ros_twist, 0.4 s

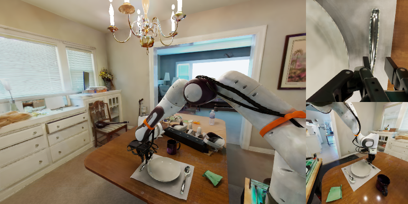R 676 -56 31, 0 2 -100, 98 18 0, 28. Camera 147 516 627, 60 -77 -21, -79 -61 -1

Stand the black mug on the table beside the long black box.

twist: {linear: {x: -0.030, y: -0.164, z: 0.116}, angular: {x: -0.02, y: -0.02, z: 0.09}}
gripper: {position: 0.028}
